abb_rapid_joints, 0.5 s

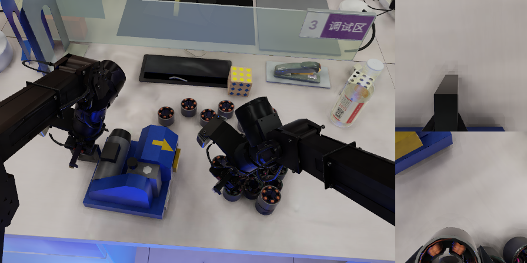R joints 25 101 69 -30 -11 -23, 363 -93 71, 29 37 -88, 77 -63 -1, 43. L joints -20 127 110 -74 -19 -99, 421 214 60, 6 32 -95, 98 -18 0, 14. Camera 3 -2 715, 58 -5 -82, -3 -100 4
T_ROB_R: MoveAbsJ [24.7,100.9,68.7,-30.0,-11.0,-23.0], vmax, fine, tool0;
T_ROB_R: g_MoveTo 43.3;
T_ROB_L: MoveAbsJ [-19.5,127.4,110.1,-73.9,-19.4,-99.1], vmax, fine, tool0;
T_ROB_L: g_MoveTo 14.1;

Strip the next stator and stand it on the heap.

T_ROB_R: MoveAbsJ [24.3,93.3,60.1,-26.6,7.5,11.0], vmax, fine, tool0;
T_ROB_R: g_MoveTo 27.8;
T_ROB_L: MoveAbsJ [-20.2,127.5,110.0,-73.8,-16.1,-98.5], vmax, fine, tool0;
T_ROB_L: g_MoveTo 0.0;
